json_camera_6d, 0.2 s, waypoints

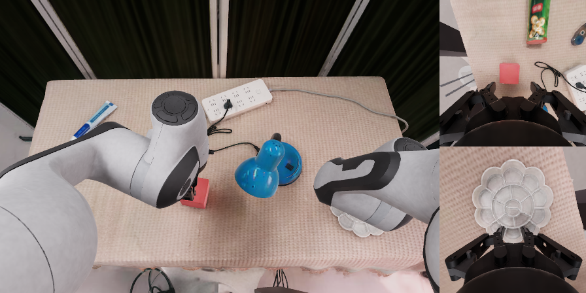R 359 143 831, 0 40 91, -47 81 -36, 42. L -64 74 724, 1 41 91, 12 -91 40, 85. Camera 844, 0 -40 -91
{"right": {"position": [0.359, 0.143, 0.831], "rotation": [0.882, 0.430, -0.193, -0.472, 0.807, -0.356], "gripper": 0.042}, "left": {"position": [-0.064, 0.074, 0.724], "rotation": [-0.992, -0.112, 0.057, 0.125, -0.907, 0.402], "gripper": 0.085}}

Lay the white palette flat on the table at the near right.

{"right": {"position": [0.359, 0.143, 0.831], "rotation": [0.882, 0.430, -0.193, -0.471, 0.808, -0.355], "gripper": 0.056}, "left": {"position": [-0.064, 0.074, 0.724], "rotation": [-0.992, -0.111, 0.057, 0.125, -0.906, 0.403], "gripper": 0.085}}
